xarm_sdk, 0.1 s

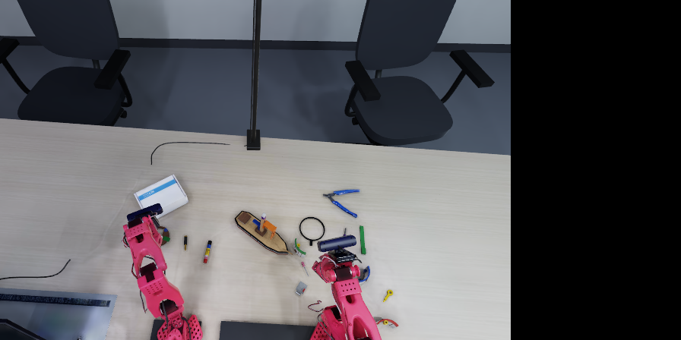R 154 -148 90, 45 10 -89, 69 -67 27, 11. L 184 304 43, -2 1 -100, -10 -100 0, 33. Camera -105 24 878, 57 0 -82, 4 -100 3
right.set_servo_cartesian([154.3, -148.2, 89.9, 163.0, -21.9, 52.0])
right.set_gripper_position(81)
left.set_servo_cartesian([184.3, 303.9, 42.8, -179.8, 1.1, -5.5])
left.set_gripper_position(246)

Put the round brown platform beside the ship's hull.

right.set_servo_cartesian([154.1, -148.1, 89.9, 163.1, -21.9, 52.0])
right.set_gripper_position(71)
left.set_servo_cartesian([184.4, 305.6, 29.1, -179.6, 0.8, -5.4])
left.set_gripper_position(248)
